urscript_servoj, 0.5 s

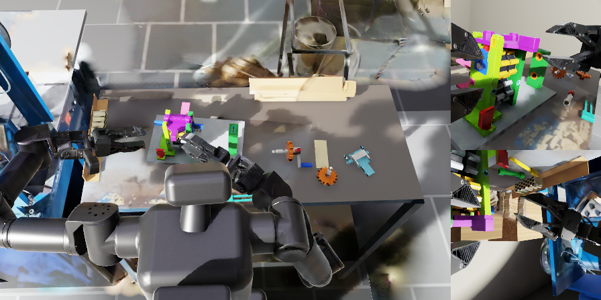R joints 6 -26 20 -141 56 -13 32, 372 52 195, 60 80 -3, 8 -2 100, 45. L joints -60 84 -70 -95 -4 -56 -14, 416 207 153, 31 -89 -34, -34 23 -91, 39. Camera -323 -65 1276, 52 -1 -85, -2 -100 0
servoj([0.1087, -0.4497, 0.3494, -2.4530, 0.9853, -0.2298, 0.5624]) # right
rq_move(144) # right
servoj([-1.0406, 1.4596, -1.2180, -1.6588, -0.0636, -0.9780, -0.2374]) # left
rq_move(158) # left

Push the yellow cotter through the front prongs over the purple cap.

servoj([0.1087, -0.4497, 0.3494, -2.4530, 0.9853, -0.2298, 0.5640]) # right
rq_move(143) # right
servoj([-1.1048, 1.4981, -1.2204, -1.6922, 0.2382, -0.7332, -0.7315]) # left
rq_move(183) # left
